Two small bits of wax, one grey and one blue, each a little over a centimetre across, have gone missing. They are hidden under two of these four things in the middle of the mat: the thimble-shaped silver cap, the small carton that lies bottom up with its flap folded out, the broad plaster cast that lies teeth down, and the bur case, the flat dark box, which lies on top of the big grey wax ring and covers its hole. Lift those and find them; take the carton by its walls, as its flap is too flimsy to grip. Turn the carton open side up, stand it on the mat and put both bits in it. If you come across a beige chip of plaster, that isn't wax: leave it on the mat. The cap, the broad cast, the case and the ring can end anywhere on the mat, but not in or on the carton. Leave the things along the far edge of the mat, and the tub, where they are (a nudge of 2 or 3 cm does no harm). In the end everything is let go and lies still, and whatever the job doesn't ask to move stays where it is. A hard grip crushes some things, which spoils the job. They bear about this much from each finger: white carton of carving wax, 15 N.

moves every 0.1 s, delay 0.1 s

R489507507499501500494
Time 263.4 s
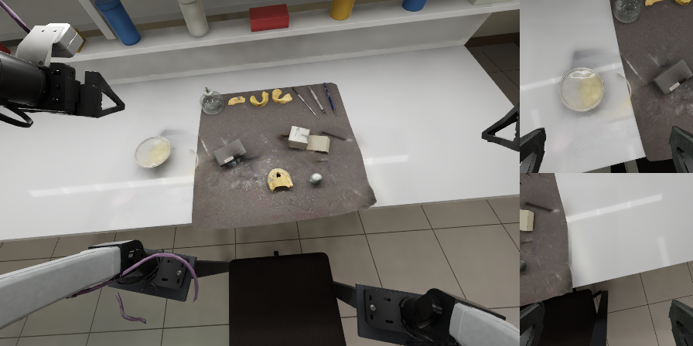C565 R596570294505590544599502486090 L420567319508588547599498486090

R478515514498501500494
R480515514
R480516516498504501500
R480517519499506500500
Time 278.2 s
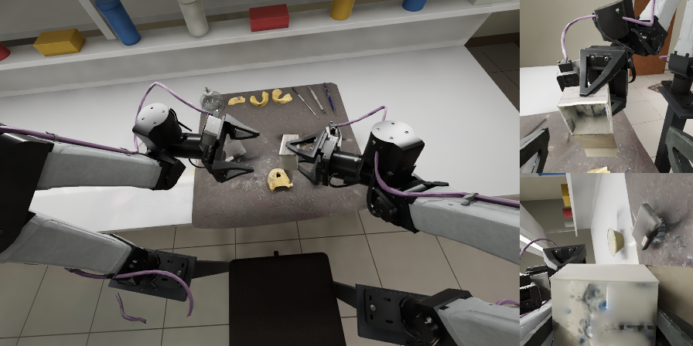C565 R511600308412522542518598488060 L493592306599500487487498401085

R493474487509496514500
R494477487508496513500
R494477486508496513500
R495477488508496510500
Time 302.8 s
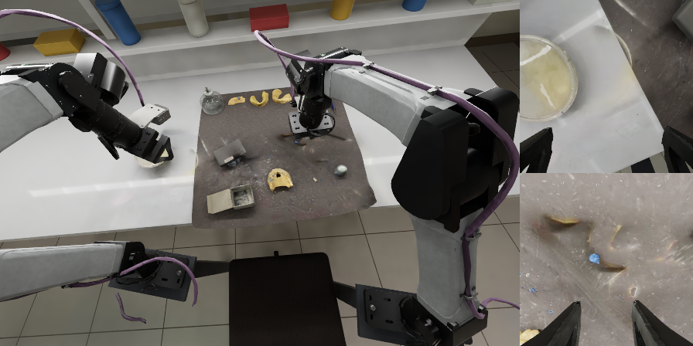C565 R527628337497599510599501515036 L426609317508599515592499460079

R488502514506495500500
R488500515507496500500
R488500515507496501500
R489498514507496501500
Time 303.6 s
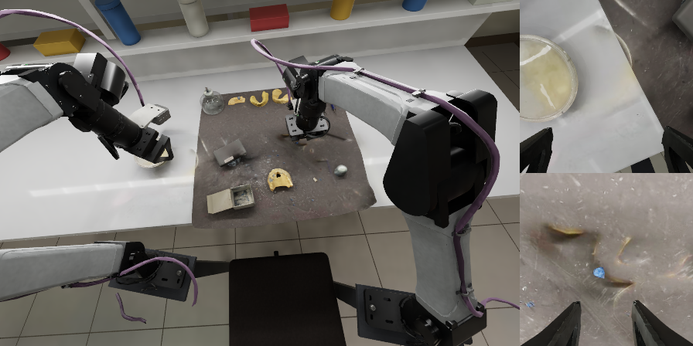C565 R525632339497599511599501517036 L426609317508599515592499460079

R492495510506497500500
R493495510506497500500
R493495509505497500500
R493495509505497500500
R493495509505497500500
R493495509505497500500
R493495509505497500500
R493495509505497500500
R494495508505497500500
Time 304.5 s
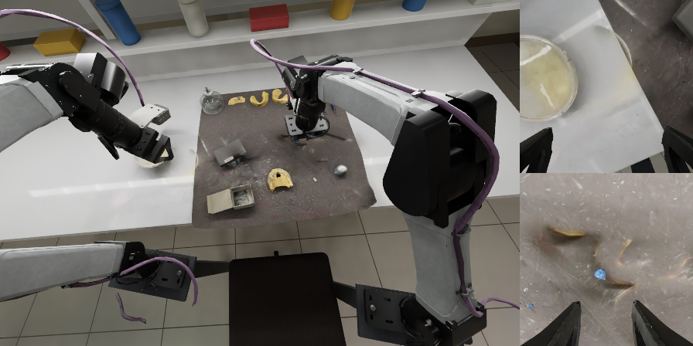C565 R524632339497599512598501518036 L426609317508599515592499460079

R495496507504498500500
R498497505
R499497504
R499498503
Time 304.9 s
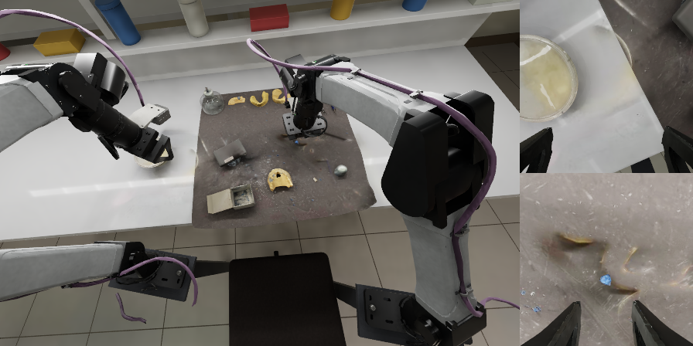C565 R523631341497599514598500520036 L426609317508599515592499460079

R500498502
R500499502
hold
R500499502
R500499502
R500499502
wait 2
R499511501
R498523501
R498528500
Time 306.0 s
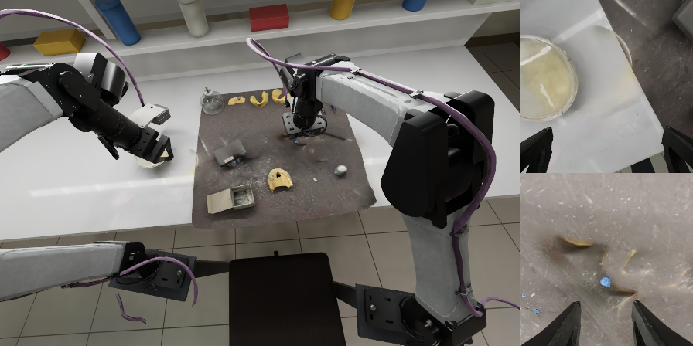C565 R523631342497599516598500520036 L426609317508599515592499460079

R500530497
R500525497
R500520498
R499518499
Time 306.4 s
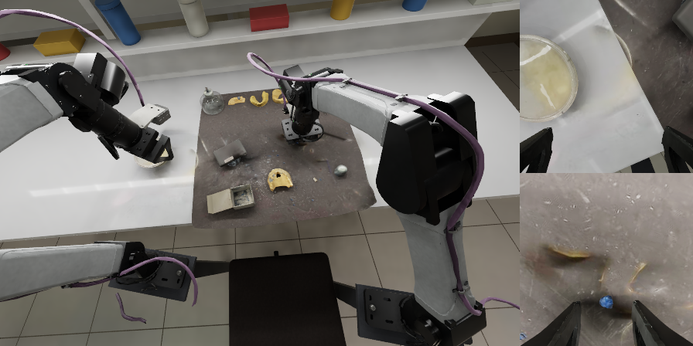C565 R523639342497599516598500520036 L426609317508599515592499460079

R500519498
R501517496498500500495
R501517496498500500495
R502517495498500499492
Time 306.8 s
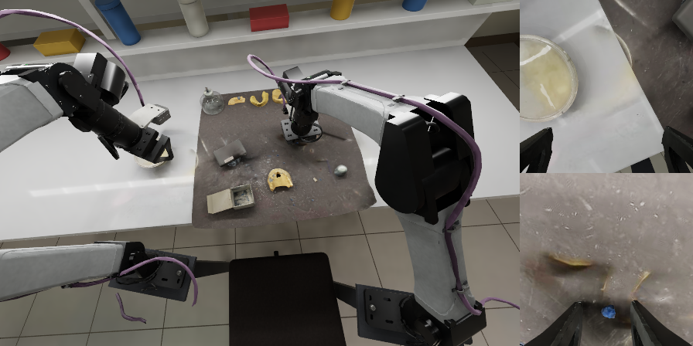C565 R522639343496598517598500520033 L426609317508599515592499460079

R502517494497501499492
R503517493497500499492
R503517491496500499492
R503517491496500499492
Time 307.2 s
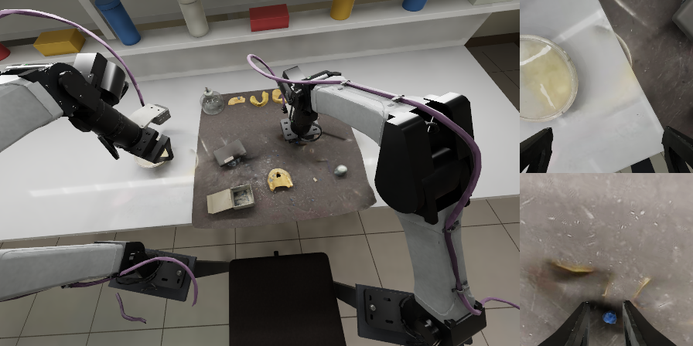C565 R522639344496598519598500520022 L426609317508599515592499460079

R504517490495500499492
R504517489495500499493
R504517488495500498494
R505517488494500498495
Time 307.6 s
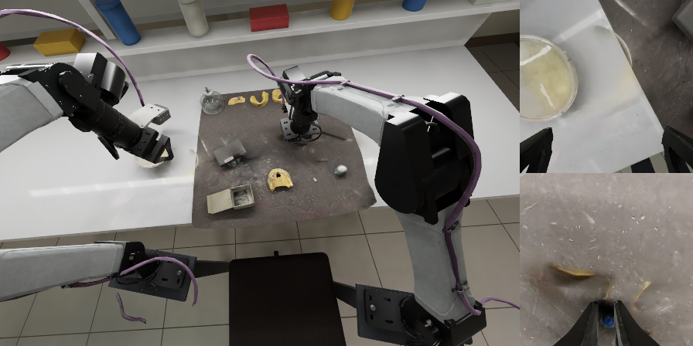C565 R521639345495598520598501520010 L426609317508599515592499460079

R505517488494501498495
R506517488494501498500
R507517489495501498500
R507517489494501498500
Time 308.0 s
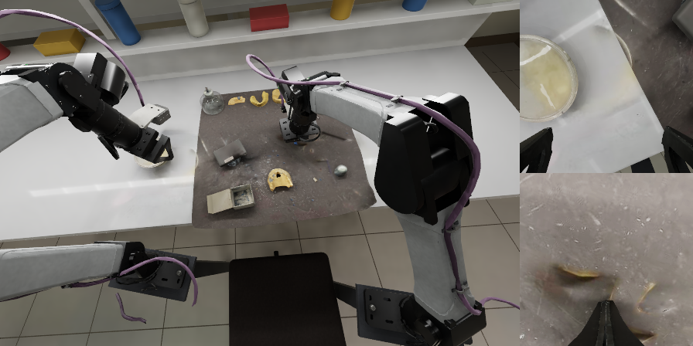C565 R521639345495598520598501520000 L426609317508599515592499460079

R507517489494501498500
R507501488494501498500
R507485489495501498500
R505466487495501498500
R502448489496501499500
R492449480
R483459468
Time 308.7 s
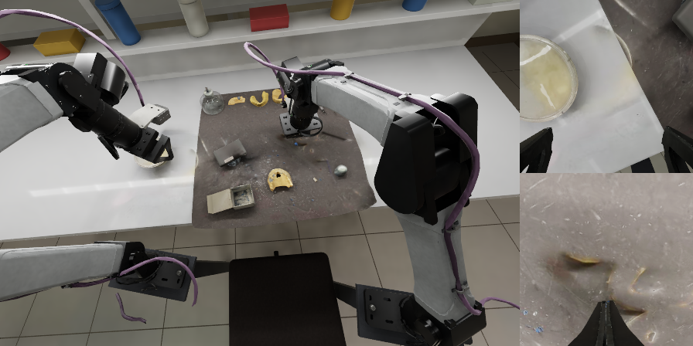C565 R521632344496598518598500520000 L426609317508599515592499460079

R479470457496500499500
R474476455
R476479457
R477482460500503500500
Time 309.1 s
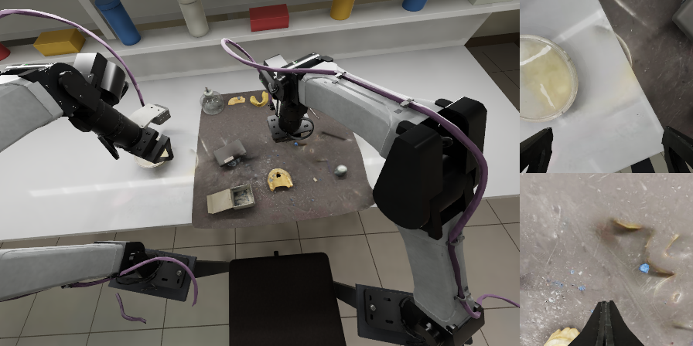C565 R512626334496599515597500524000 L426609317508599515592499460079

R486484471500503500500
R484484473501503501500
R482483472502504501500
R479483467502504501500
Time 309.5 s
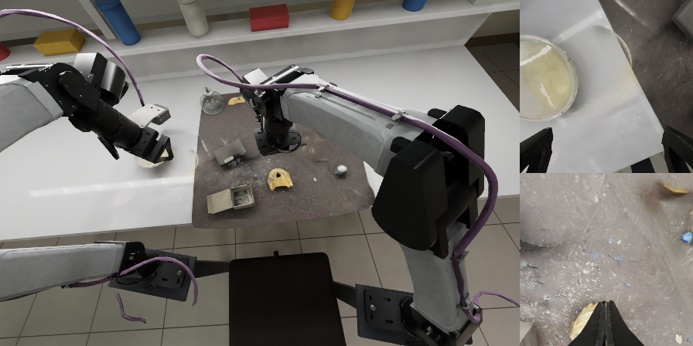C565 R504625324497599514597499525000 L426609317508599515592499460079

R481482473502503502500
R480482473502503502500
R481483473502504502500
R479484468502504501500
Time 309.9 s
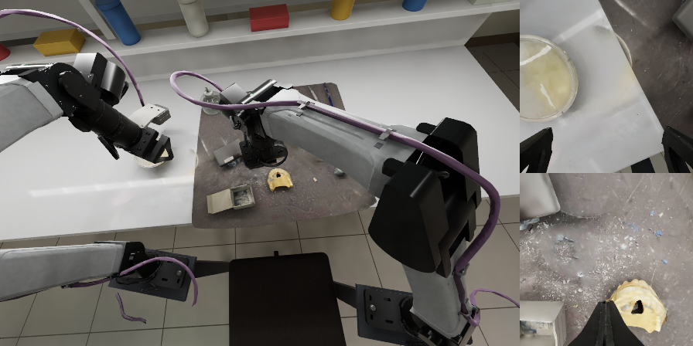C565 R495624315497599514596499527000 L426609317508599515592499460079

R484484472501503501500
R483484471501503501500
R486483473501504501500
R487483474501504501500
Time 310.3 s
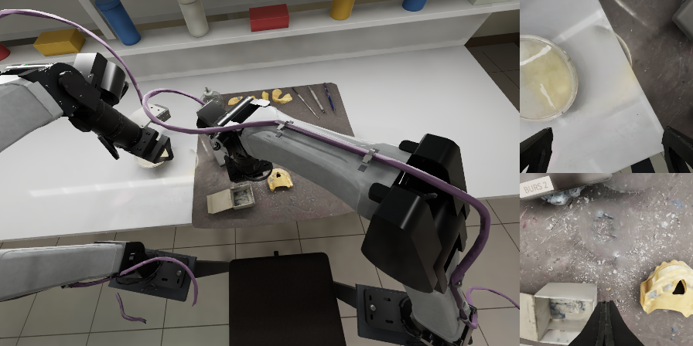C565 R487624306497599515596499528000 L426609317508599515592499460079

R487482475501504501500
R491482482501504501500
R495486488501504501500
R499492492501504501500
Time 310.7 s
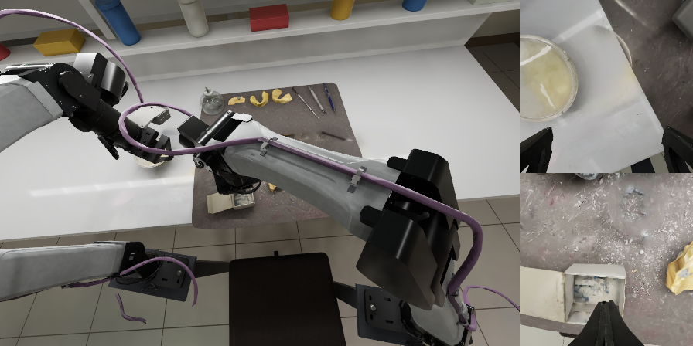C565 R481623299496599515596499528000 L426609317508599515592499460079

R501496492501504500500
R500498492501503500500
R500500492
R500501492
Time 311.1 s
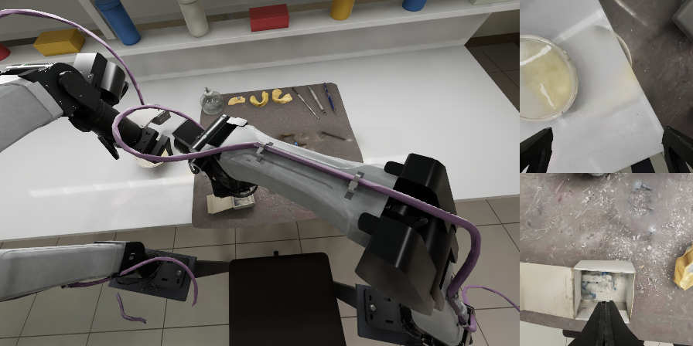C565 R480623297496599515596500527000 L426609317508599515592499460079

R501502493
R501502493
R502501495
R503499496
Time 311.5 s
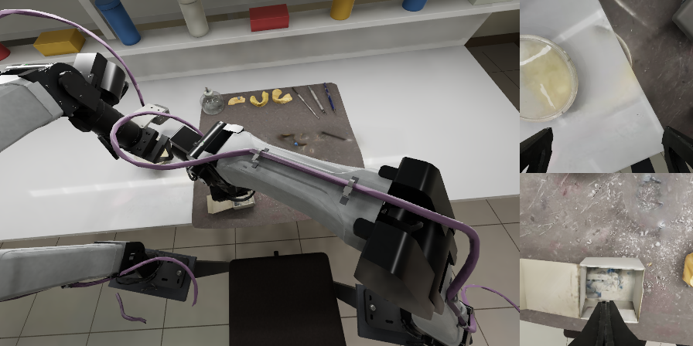C565 R478624296496599516596500527000 L426609317508599515592499460079

R504499498
R505499498
R505499498
R505499497
R505499497
R505499497
R506499497
R506499497
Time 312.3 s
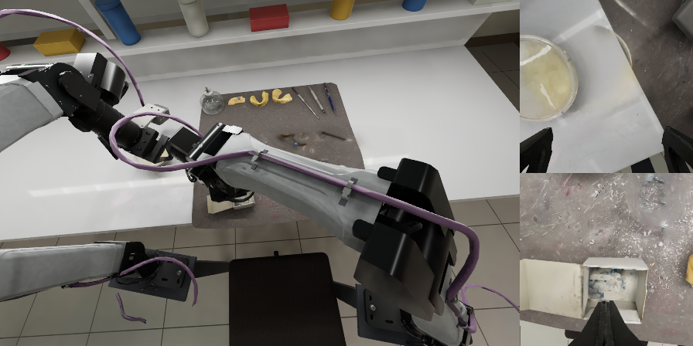C565 R478625296496599516596500526000 L426609317508599515592499460079

R504497498
R503495499
R503495499
R503495499
R502495499
R503495499
R503495499
R503495499
R503495499
R503495499
R503495499
R503495499
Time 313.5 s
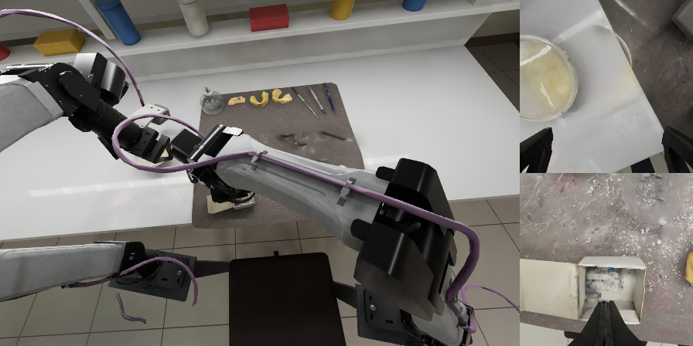C565 R479625295497599516597499526000 L426609318508599515592499460079

R502495499
R501494499
R500494500
R500494499
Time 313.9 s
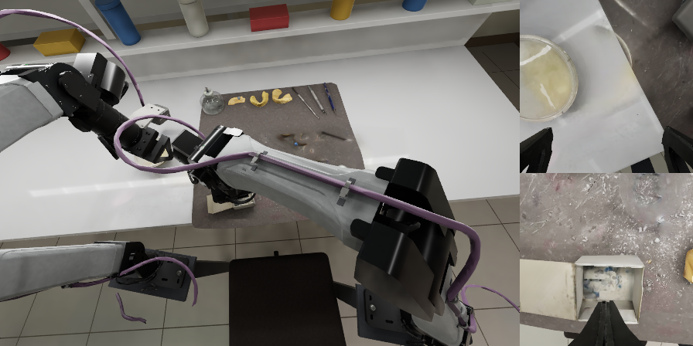C565 R479626295497599515597499525000 L426609318508599515592499460079

R510494510500500501535
R520493521499500501535
R528493531499499501521
R533493538498499501500
R532494535498498501500
